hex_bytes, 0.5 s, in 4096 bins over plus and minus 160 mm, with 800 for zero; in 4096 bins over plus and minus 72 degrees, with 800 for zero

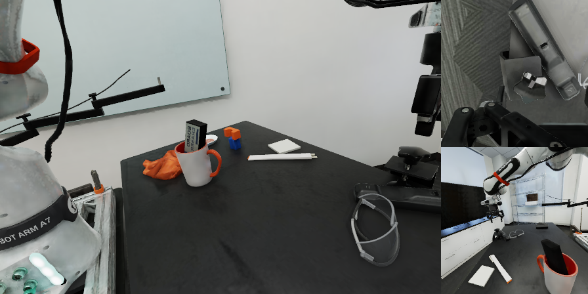R 362 198 365, -1 100 -4, -85 -3 -53, 88. Camera 347, -7 43 90, 99 16 0

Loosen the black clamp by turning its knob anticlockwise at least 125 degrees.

7F57FB7FE800800800014
